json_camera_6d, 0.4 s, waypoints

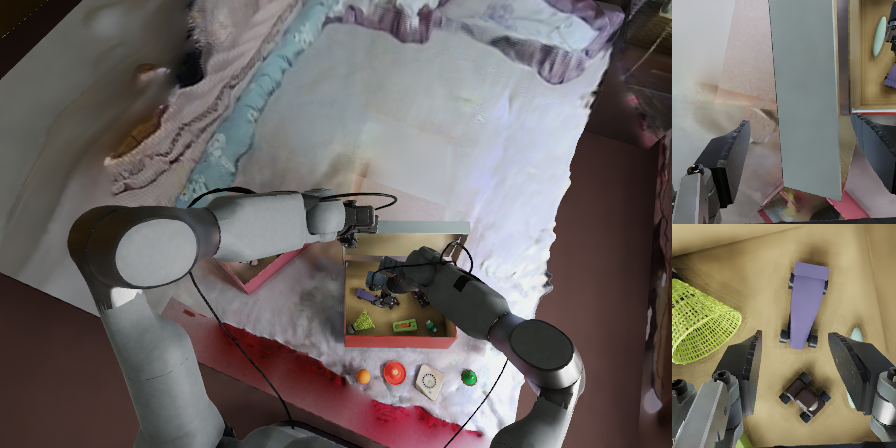R 120 219 1250, -28 37 88, 25 -86 44, 46. L 50 4 1051, 25 6 97, -2 100 -6, 65. Camera 1289, 0 -44 -90
{"right": {"position": [0.120, 0.219, 1.250], "rotation": [-0.927, -0.347, -0.144, 0.253, -0.860, 0.444], "gripper": 0.046}, "left": {"position": [0.050, 0.004, 1.051], "rotation": [0.969, 0.001, -0.248, -0.017, 0.998, -0.062], "gripper": 0.065}}

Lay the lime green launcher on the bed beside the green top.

{"right": {"position": [0.173, 0.231, 1.199], "rotation": [-0.972, -0.122, -0.202, 0.009, -0.874, 0.487], "gripper": 0.048}, "left": {"position": [0.050, 0.004, 1.051], "rotation": [0.969, 0.003, -0.248, -0.018, 0.998, -0.061], "gripper": 0.064}}
